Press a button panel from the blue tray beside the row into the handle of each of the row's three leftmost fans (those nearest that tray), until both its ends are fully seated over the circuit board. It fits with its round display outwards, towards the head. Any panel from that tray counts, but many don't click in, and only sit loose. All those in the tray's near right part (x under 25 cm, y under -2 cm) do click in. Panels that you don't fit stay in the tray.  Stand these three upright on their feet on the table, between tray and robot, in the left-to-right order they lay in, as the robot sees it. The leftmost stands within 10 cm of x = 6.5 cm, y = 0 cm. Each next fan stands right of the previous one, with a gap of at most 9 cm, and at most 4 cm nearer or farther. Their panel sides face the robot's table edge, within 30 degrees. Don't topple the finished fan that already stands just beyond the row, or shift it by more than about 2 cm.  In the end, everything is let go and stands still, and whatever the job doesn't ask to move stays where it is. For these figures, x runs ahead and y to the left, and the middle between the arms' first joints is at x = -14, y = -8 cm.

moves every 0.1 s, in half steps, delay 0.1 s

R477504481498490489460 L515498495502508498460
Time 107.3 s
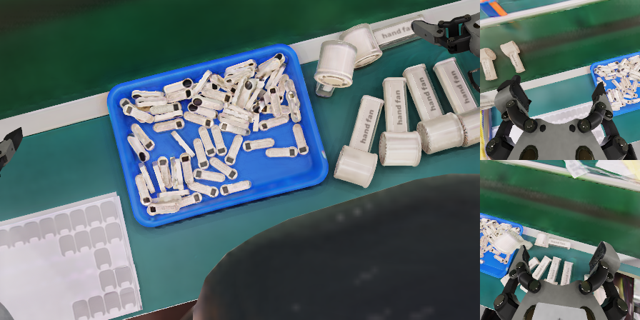C581 R571704340459558570586498551121e599697223 L406702292499560580600499502121e451695185

R453506462497482477460 L531494488505514497460
R458504467498484481460 L523496488504510499460
R456502466498482481460 L523498488504512499460e483494464
R452508457495480474460e533488507 L532496486505516497460e476490456
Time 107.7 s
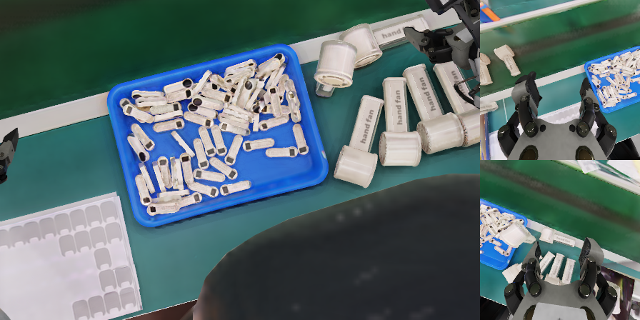C581 R564705334460564565580489560072e600697223 L411701291506557582600498494070e451694182

R458502467498484481460e537486508 L525500487502512500460
R460506465498482479469 L527498487504512499475
R452508457496480472483 L535494487505516497489
R458502467498482481494 L523496488502510498500e480490469
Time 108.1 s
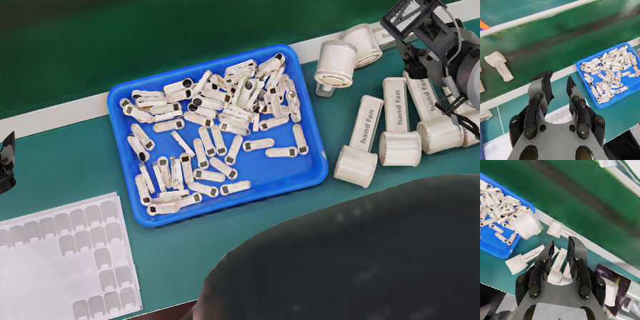C581 R556707326464573558569479569022e606695225 L417700288516555582599497483023e448693176

R457498471499482484500e534482532 L523496488504510499500e477488464
R451506459495480474500e539476547 L534498485504516499500
R460502467498482479500 L527500487502514498500
R459502471497482483500 L527496489502512498500
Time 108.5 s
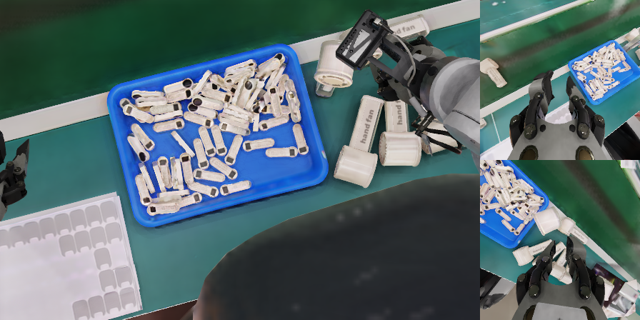C581 R547708319468580551556472578020e610692231 L422699286524552582597496474023e445691170

R453510462494478478500e523472564 L533494487505514497500e478484469
R455506470497482485500e537462567 L527496489505512497500e472482468
R467510473496482481500 L525502487502514498500
R457516462490478478500 L533498487504516499500
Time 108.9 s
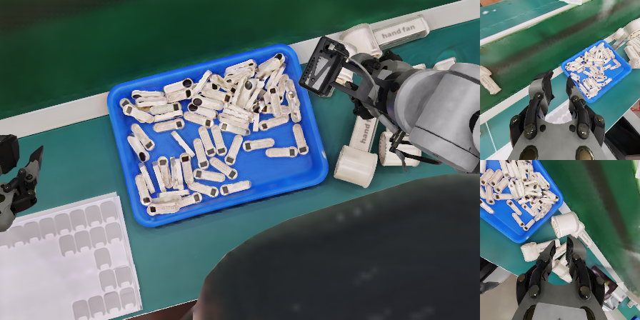C581 R538711311471585544542470586020e614686242 L428698284532548581594495465023e442689166

R468512475495480483500e523432593 L527500489502512498500
R473512482495482483500 L527498489503512496500e471478471
R460522467490480481500 L533494487505514497500e464474468
R464516476493482486500 L526502485502512500500
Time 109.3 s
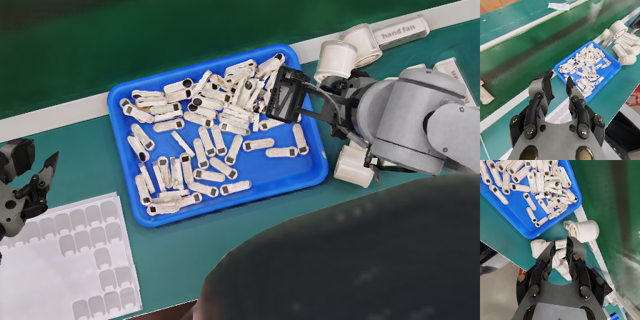C581 R529715304476591533526473593020e617675259 L434697282541545579590495456023e439686162

R464518476491482486500e470456565 L529498488504514499500
R454526466485478485500e455456568 L533496487505516497500e474478480
R460518477490480488500 L527498489503512496500e466474477
R458520475490482490500 L525504487502512498500
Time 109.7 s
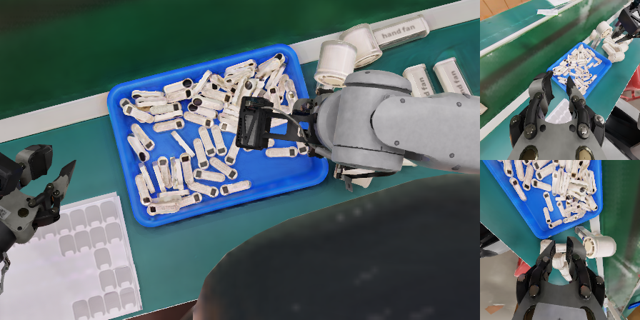C581 R522720297482596522510480597020e610667273 L440695280549542576585496447023e434683158

R453528462484478487500 L532500486505514497500
R460524469488480487500e444474541 L525500487502512498500e470476486
R459522473488482487500e439478536 L525498489502512498500e461468484
R454528468484480487500 L532502484502516498500
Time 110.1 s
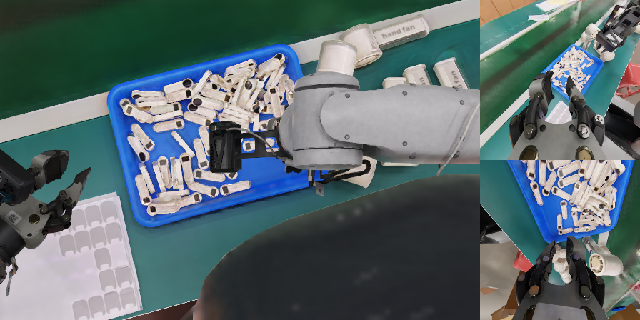C581 R514725290488599510495490599020e599664280 L445694278557538573580497440023e430679156

R457524471488482489500 L529500488502512498500
R458528469488482489500e432484521 L527498487502512498500e471476492
R458532467486480487500e426480519 L534494485505516497500e463468492
R468522479492484490500 L525502487502512498500
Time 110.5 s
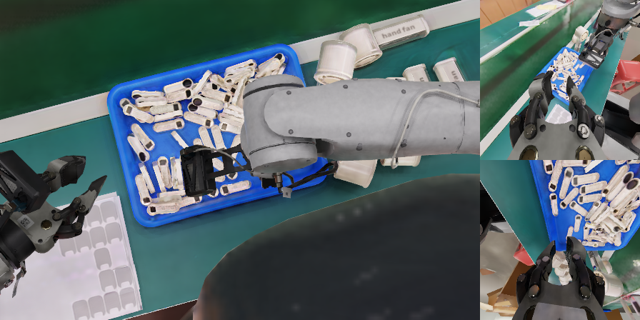C581 R505731283496600498481502598020e586662283 L452693275564535568573497432023e425676155

R477526485495490495500 L525502489502512498500
R484534488495494495500e466484507 L527498487504514499500e471476500
R488536487495496495500e469478510 L524496491505512497500e463468500
R496516501 L514504491500506500500
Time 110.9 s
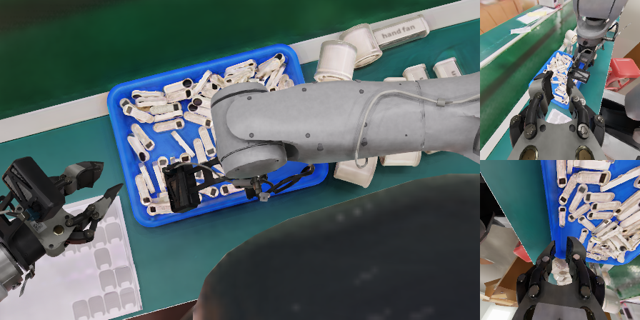C581 R501737279501600492475508596020e577660285 L457692273571532563567499426023e421672155

R498514502 L511504494500504500500
R498518500e490478510 L513500495502506498500e471474502
R500520500e487472512 L513498495502508498500e462464504
R503514507 L510506492500506502500
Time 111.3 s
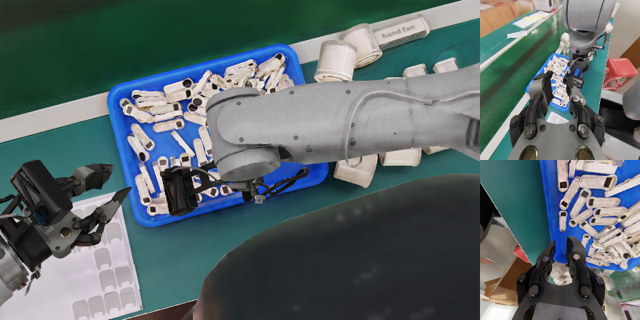C581 R500741278501600492474508596020e575658286 L460692272574530561564499423023e416668155

R501512504 L509504494500504500500
R500514502 L511500494500504498500e472470506
R500516500e489480506 L511498496502506498500e463462509
R502514498e488474510 L508504493
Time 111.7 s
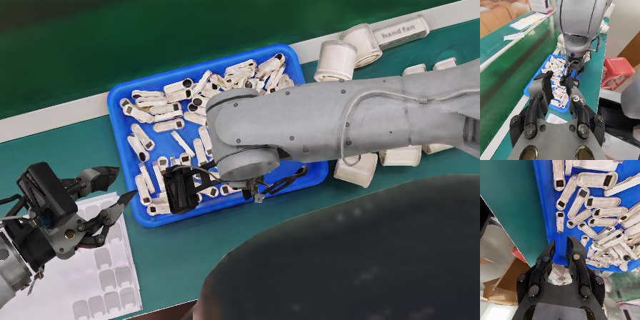C581 R500744279502600492474508596020e573656287 L462692271576529558561500421023e412664156

R503502507 L502504498
R501500504 Le491488502
Le491488502
hold
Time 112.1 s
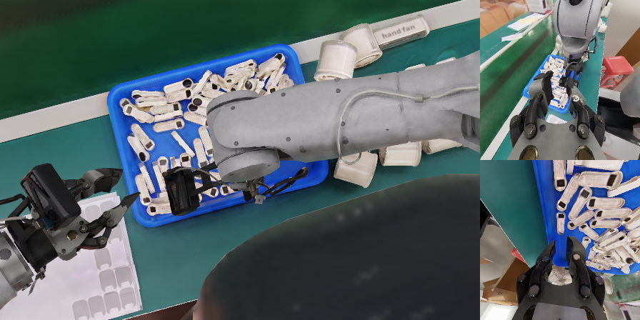C581 R500745279502600493474508596020e572653288 L463692271577529557560500420023e409661157

hold
hold
hold
R500514498
R501526496
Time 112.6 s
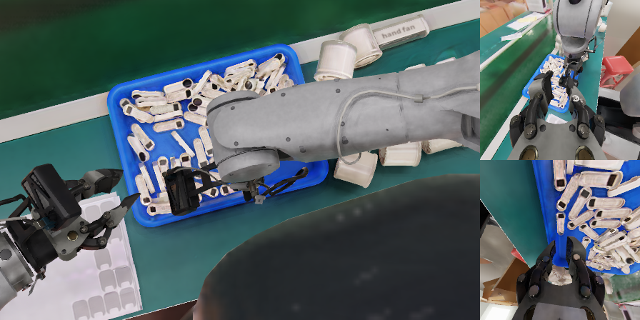C581 R500745279502600493474508596020e572653288 L463692270577529557560500420023e409660157

R503530495
R503526495
R503518495
R503514495e494494501
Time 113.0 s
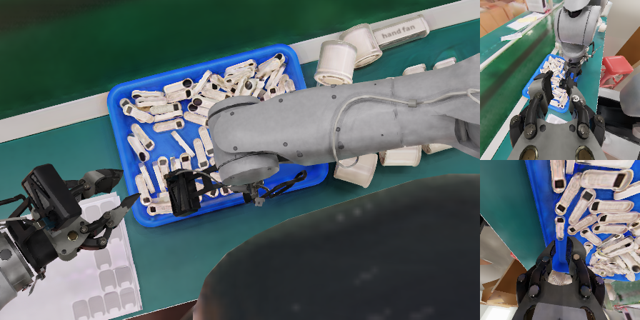C581 R501750279502600493475507596020e571655287 L463692270577529557560500420023e409660157

R501514496e491494502
R502512502
R500514502
R500516500
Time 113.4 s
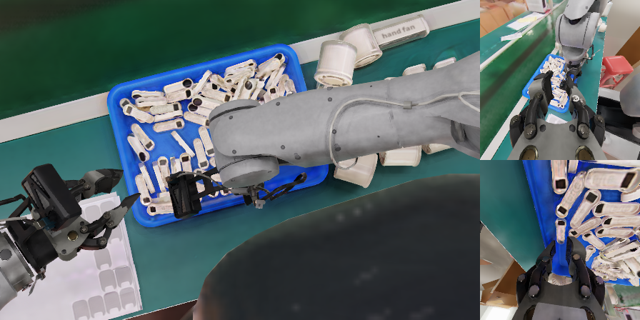C581 R501752278502600493475507596020e570655287 L463692270577529557560500420023e409660157

R503512496
R503506496500498500480
R503504496500498500481
R503504495498500500487
